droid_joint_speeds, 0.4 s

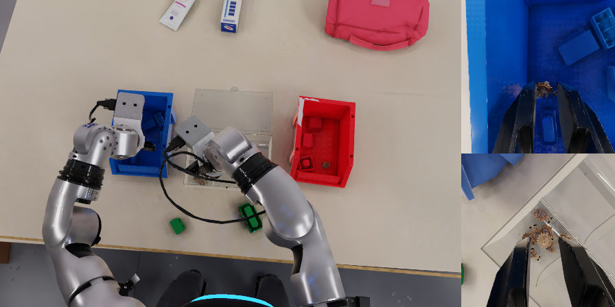R joints -101 -1 70 60 86 71 7, 302 92 42, 7 34 -94, 76 -63 -17, 23. L joints -64 52 -31 28 -96 73 50, 352 249 41, 39 19 -90, 7 -98 -18, 16. Camera 112 6 767, 30 4 -95, 13 -99 0

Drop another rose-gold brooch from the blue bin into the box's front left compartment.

[-0.02, -0.22, -0.52, 0.06, 0.66, 0.27, -1.20, 0.74, 0.74, 0.29, 0.46, -1.10, -0.45, -0.39, 0.37, 0.98]
